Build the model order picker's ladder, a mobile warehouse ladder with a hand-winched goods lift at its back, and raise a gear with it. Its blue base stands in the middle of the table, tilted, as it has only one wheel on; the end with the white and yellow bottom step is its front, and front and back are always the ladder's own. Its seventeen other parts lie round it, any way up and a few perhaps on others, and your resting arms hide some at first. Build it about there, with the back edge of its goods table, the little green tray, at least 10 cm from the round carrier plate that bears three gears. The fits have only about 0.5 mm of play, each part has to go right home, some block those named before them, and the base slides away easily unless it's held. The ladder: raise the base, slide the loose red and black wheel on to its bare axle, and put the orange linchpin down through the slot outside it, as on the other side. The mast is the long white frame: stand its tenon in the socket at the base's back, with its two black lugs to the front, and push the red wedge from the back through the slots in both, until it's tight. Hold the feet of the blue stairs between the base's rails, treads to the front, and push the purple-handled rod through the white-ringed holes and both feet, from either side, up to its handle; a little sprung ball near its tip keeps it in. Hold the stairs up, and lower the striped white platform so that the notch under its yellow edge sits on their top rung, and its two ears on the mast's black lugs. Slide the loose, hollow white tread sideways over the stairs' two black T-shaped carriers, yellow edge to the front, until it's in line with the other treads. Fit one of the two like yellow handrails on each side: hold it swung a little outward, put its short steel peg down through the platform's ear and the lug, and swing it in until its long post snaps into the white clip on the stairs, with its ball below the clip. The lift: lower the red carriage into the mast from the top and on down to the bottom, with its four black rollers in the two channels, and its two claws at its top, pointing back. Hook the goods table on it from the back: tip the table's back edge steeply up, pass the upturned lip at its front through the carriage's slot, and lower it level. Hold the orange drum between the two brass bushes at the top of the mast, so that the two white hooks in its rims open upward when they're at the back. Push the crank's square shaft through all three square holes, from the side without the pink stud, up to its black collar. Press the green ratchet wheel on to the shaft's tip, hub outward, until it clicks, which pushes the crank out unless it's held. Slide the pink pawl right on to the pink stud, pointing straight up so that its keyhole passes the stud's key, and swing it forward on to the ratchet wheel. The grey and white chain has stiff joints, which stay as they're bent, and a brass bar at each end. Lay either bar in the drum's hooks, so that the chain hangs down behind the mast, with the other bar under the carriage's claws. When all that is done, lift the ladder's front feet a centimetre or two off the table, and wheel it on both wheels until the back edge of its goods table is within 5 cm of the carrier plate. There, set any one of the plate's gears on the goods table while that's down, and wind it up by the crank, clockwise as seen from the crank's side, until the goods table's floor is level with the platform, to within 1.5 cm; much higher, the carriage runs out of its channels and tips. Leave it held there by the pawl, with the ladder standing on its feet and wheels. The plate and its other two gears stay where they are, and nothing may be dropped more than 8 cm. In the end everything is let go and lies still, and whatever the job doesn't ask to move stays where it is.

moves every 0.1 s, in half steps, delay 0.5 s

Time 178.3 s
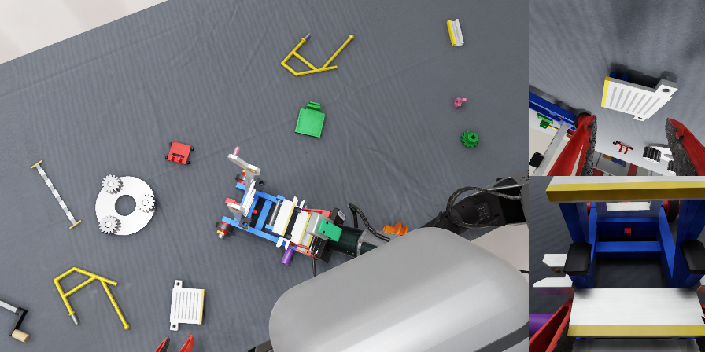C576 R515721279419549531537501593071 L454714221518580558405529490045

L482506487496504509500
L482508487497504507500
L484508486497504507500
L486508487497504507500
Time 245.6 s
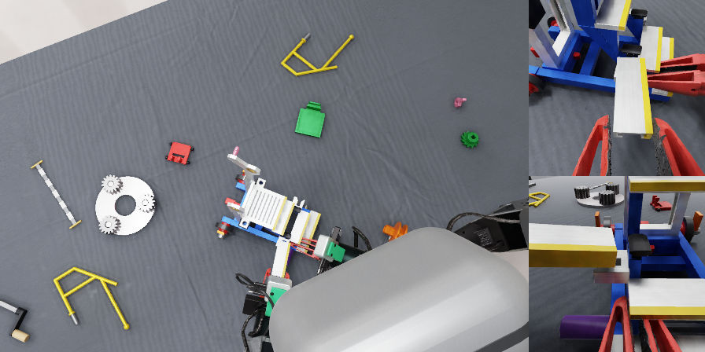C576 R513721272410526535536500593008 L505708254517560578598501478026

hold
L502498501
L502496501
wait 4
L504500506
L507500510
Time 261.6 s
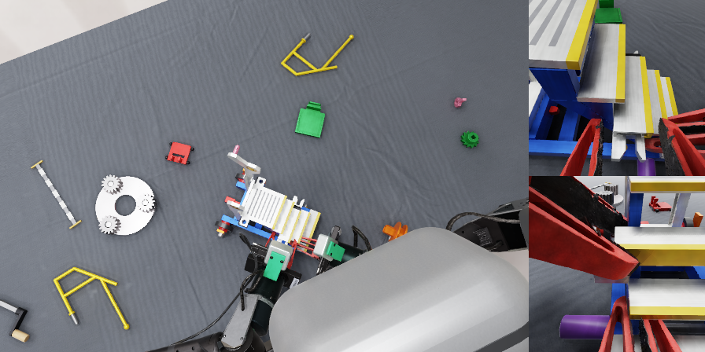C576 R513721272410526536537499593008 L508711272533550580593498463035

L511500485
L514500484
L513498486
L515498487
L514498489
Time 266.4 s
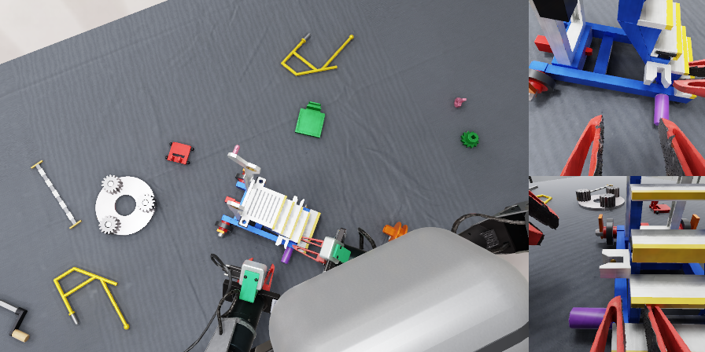C576 R516719270410526535536500593015 L495710258525564573596491475035

R516498499 L465496495491492500500
R516500507 L467496496489494499500
R516496514497502497500 L463494499490494502500
R516492518496502494500 L463492499490494502500
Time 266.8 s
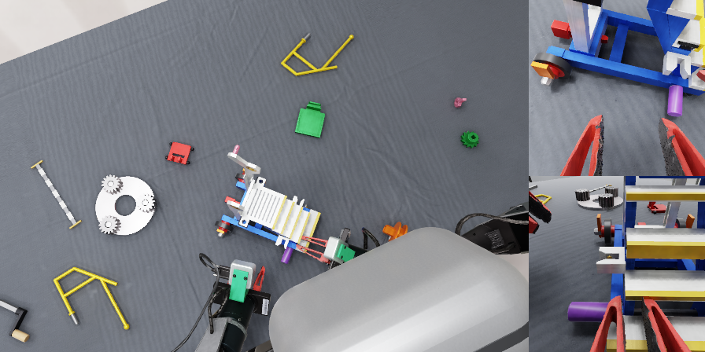C576 R518718270410526535536499593015 L490710257523569568597488480035

R514490522498502495500 L466492498491492500500
R514490522498504495500 L463494499491492500500
R515492520 L466496498491494500500
R512490523497502497500 L469494501493494501500
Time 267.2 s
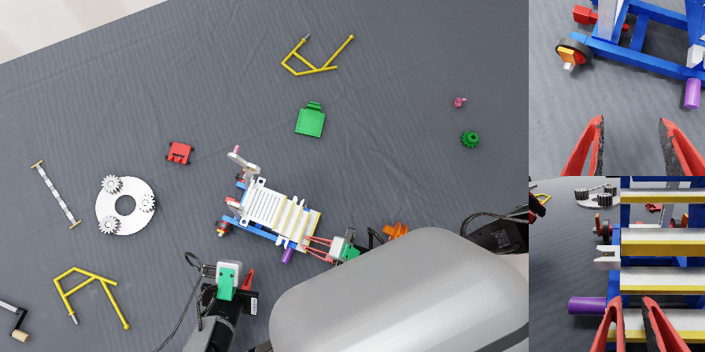C576 R520718271411528535537501593015 L484710256520575563598486486035

R511492529498502495500 L469494501495494502500
R509490533498504495500 L471496500493494501500
R509490533498504495500 L470498499494494499500
R510490531498502495500 L471496502494494499500
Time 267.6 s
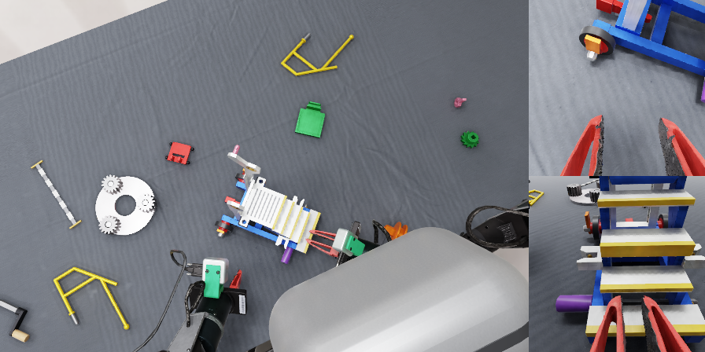C576 R523715274412531536539501592015 L478710254518579558598484491035

R510490531499502493500 L468498498493492501500
R512492532499504493500 L471496502493494501500
R508492526 L475498502493496501500
R507494527497502497505 L474496504495494502500
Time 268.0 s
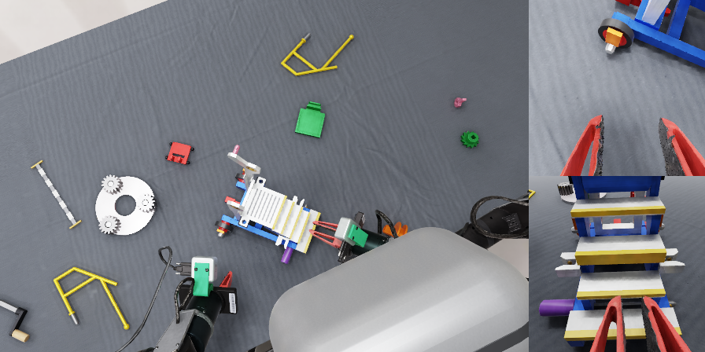C576 R524714280414535537540502591015 L474710254517582554598483495035

R506494529498502495505 L475496502494494499500
R507492534498504495500 L474498499494494499500
R507492532498504495500 L469498501493494501500
R507492534498504495500 L470498499493494501500
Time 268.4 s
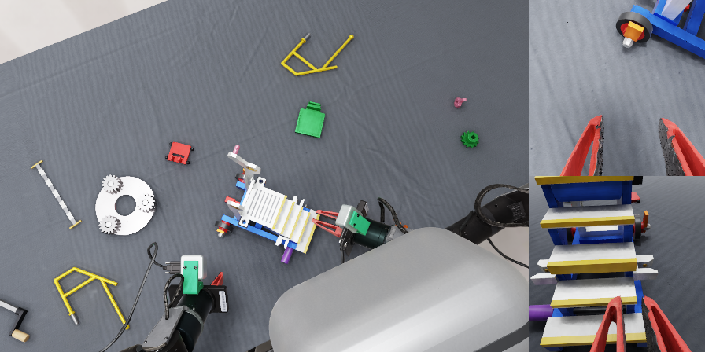C576 R526712285416539538542502591015 L469710253515586549599483500035

R507492534498504495500 L471496502493494501500
R507492534498504495500 L471496500494494499500
R507494527 L475496502496494500500
R506494529497504497505 L473498501493494501500
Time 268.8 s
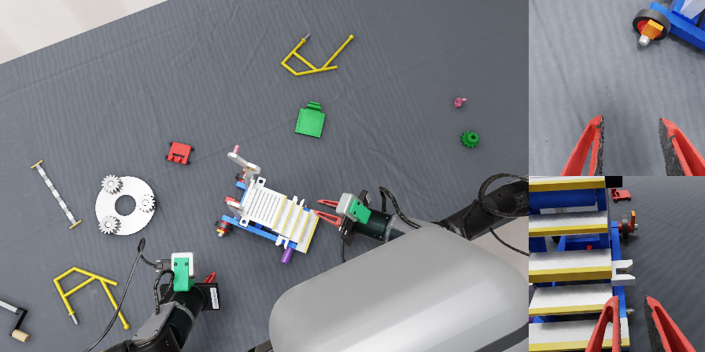C576 R527711290418542538543502590019 L465710252513588545598483504035

R506496531496504494505 L474498499493494501500
R504494535498502495500 L472498503493494501500
R505496533498502495500 L473498501494494499500
R507496534498504495500 L473498501494494499500
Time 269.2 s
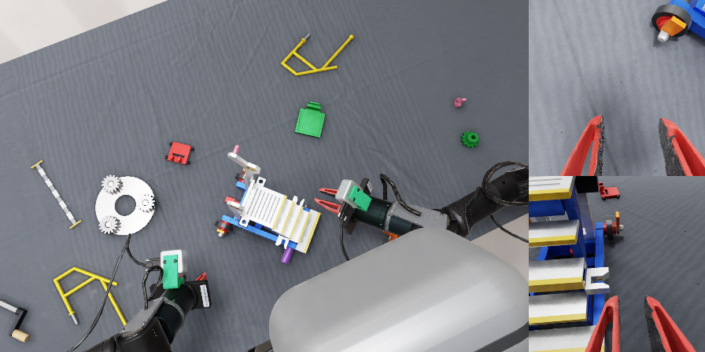C576 R528709296420545539545502589019 L461710252512591541598483509035

R506496536498504495500 L472498498493494501500
R505498537498504495500 L471498500493494501500
R507498534498504495500 L475498502494496499500
R505498533498504495505 L475498502494496499500
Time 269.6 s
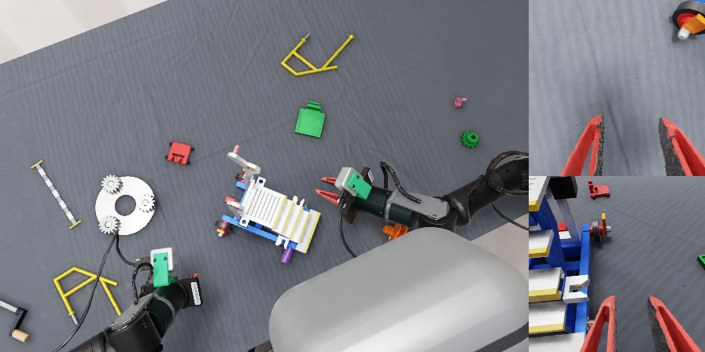C576 R528708301422549539546503589023 L457710252511593535598483514035

R505498533498504495505 L473498501493494501500
R505498537500504496500 L473498501493494501500
R505498537498504495500 L473498501493494501500
R505500537498504495500 L474498499493494501500
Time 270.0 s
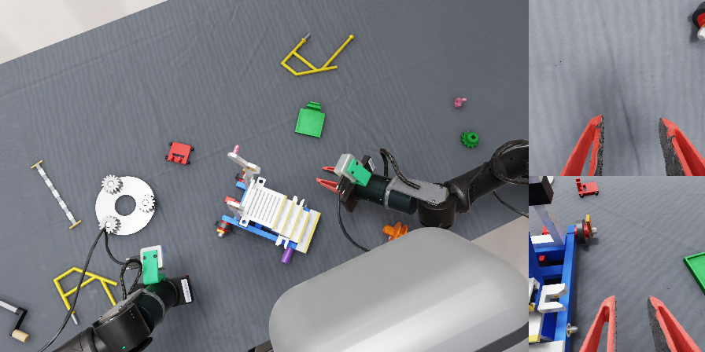C576 R529707307425553539548503588023 L452710251511595530597484518035

R505498537498504495500 L472498498494494499500
R506498536498504495500 L472498498492494498500
R505496533500502496500 L473498501493494501500
R505500533500502496505 L477498503495494502500
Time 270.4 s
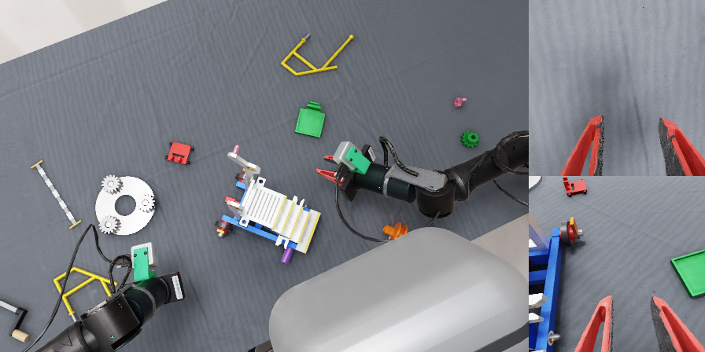C576 R529707312427556540550503587027 L448710251510596525596484522035

R504502535498504495505 L478500501493494501500
R503500537498504495500 L476500500492496498500
R503498537498504495500 L474500499492496498500
R503498537498504495500 L474500499493494501500
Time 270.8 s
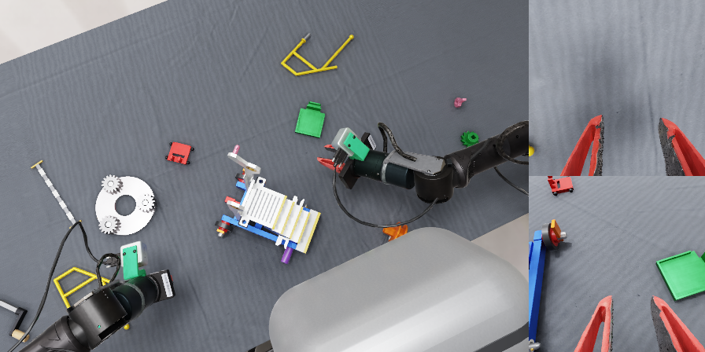C576 R530706318430559540551503586027 L443710250510598520595485526035

R501500536498504495500 L476500500493494501500
R501500536 L476500500491494500500
R500500529499502497500 L478498501494494499500
R502500529498504495505 L479500502494496499500
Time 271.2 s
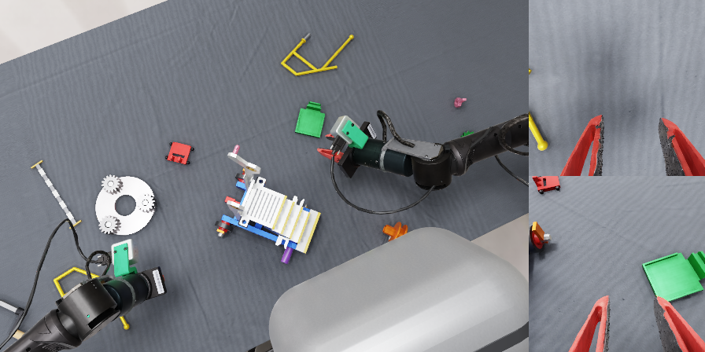C576 R530707324433562540553503585032 L439710249510599514594486530035

R501502531496504494505 L478500499493496501500
R499500535 L476502500493494501500
R499502535498502495500 L478500501492494498500
R500502533498504495500 L477500498492494498500
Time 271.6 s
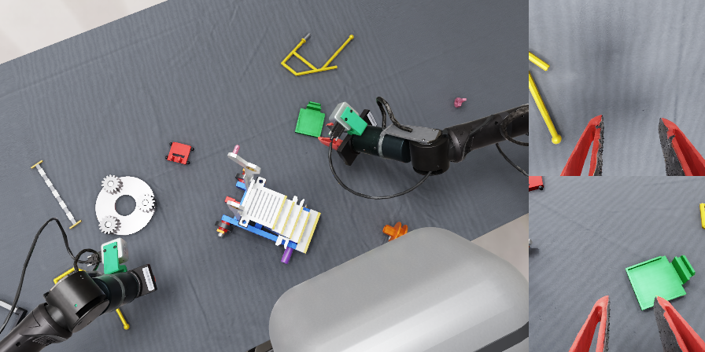C576 R531707330436565540555502584032 L435711249509599509593488535035

R498500534497504497500 L478502501493496501500
R500502533497504497500 L478502501493496501500
R501500531498504495500 L482502501494496499500
R499502530 L480502500494496499500
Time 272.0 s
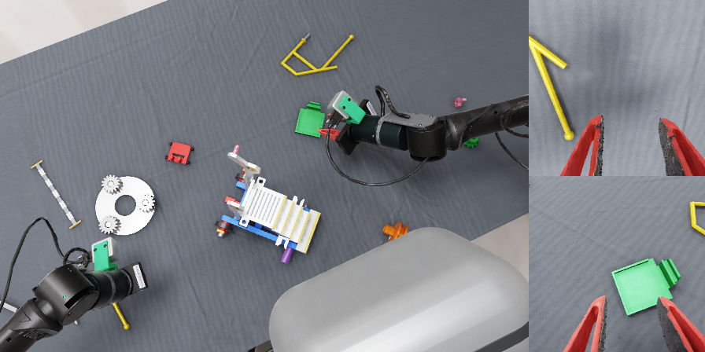C576 R532707336439568540556502583036 L431711248510599503592490539035

R497502531499502497500 L478502499491496500500
R500504533497504497500 L478502499491494500500
R498504532498504495500 L480502500492494498500
R498504534498502495500 L478504499492496498500
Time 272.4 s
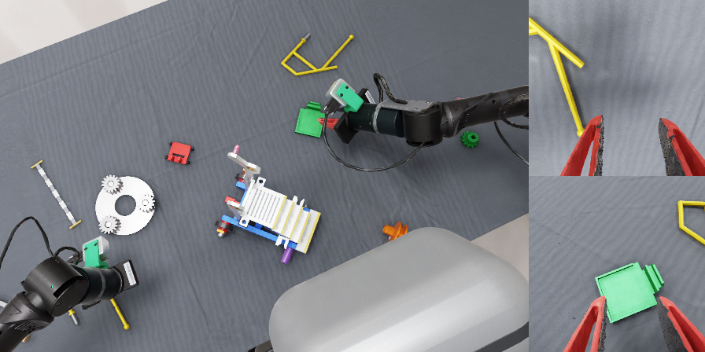C576 R532707341442571540558502582036 L427711248510599498590492542035

R496504533497502497500 L478504501493496501500
R499502535497504497500 L480504500493494501500
R500502529497504497500 L483502499494496499500
R497504530497504497500 L483504499494496499500
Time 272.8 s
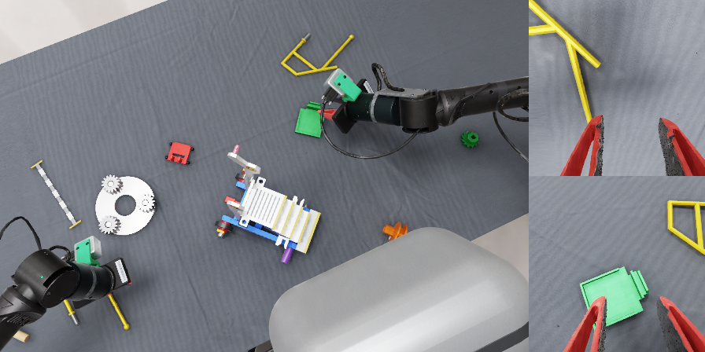C576 R532708347445573540559501581036 L423712247511599492589494546035

R497506530498502495500 L483506499494496499500
R497506531498502495500 L484508497492496498500
R497506531497504497500 L485510495491496500500
R496506533497504497500 L486510498493496501500
